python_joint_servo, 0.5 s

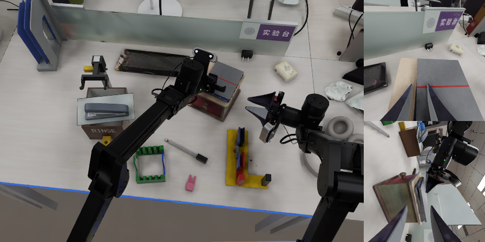R joints -9 118 62 42 -75 -95, 465 -212 129, 40 91 -8, 20 0 98, 40. L joints -34 145 132 -18 -1 -9, 575 -90 133, 71 -48 -52, -49 -86 13, 26. Camera 1 0 953, 44 0 -90, -1 -100 -1
right.servo_j([-0.165, 2.068, 1.076, 0.730, -1.315, -1.665])
right.gripper.move(0.040)
left.servo_j([-0.588, 2.528, 2.312, -0.309, -0.010, -0.161])
left.gripper.move(0.026)

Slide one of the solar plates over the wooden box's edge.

right.servo_j([-0.196, 2.206, 1.174, 0.973, -1.428, -1.595])
right.gripper.move(0.041)
left.servo_j([-0.586, 2.532, 2.309, -0.288, 0.023, -0.161])
left.gripper.move(0.025)
